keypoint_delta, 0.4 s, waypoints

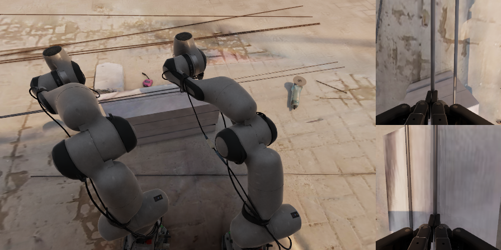R -13 872 831, -1 100 9, 22 9 -97, 5. L -499 867 719, -2 99 10, -23 -10 97, 5. Camera 1209, 2 82 57, 100 -2 0

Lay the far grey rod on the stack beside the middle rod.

R500514496501500495499500505 L499518498503501495501499505
